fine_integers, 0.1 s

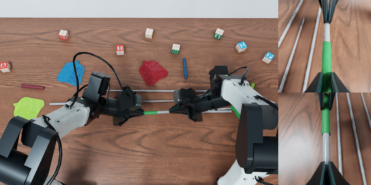R 285 -116 103, -5 84 -53, 100 7 0, 6. L 278 -4 104, 1 -86 -50, -99 -7 9, 12. Camera 3 -16 893, 41 2 -91, 1 -100 -2
28468,-11629,10348,-15489,-16561,-8544,644,27812,-363,10370,16683,-14759,8637,1195

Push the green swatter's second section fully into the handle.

28475,-11482,10299,-15842,-16801,-8299,122,27907,-401,10515,17067,-15217,8594,758
